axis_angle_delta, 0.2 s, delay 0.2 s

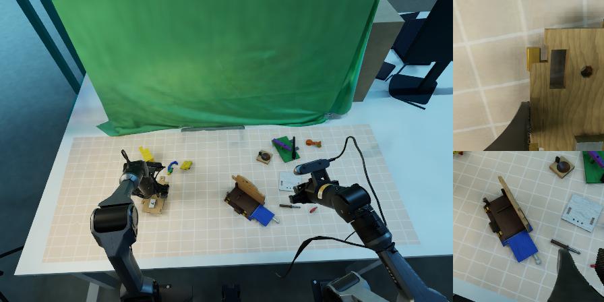R 254 -181 278, 55 24 -80, 33 -94 -6, 26. L 359 323 33, 5 -3 -100, -14 -99 2, 85. Camera -112 33 1027, 56 0 -83, -2 -100 -2

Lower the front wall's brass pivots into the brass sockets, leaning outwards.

right position: -2.9 6.2 2.4; rotation: 0.55 -0.18 0.82 10.5; gripper: 2.6
left position: 1.9 -6.1 4.5; rotation: -0.47 -0.87 -0.11 11.6; gripper: 4.4
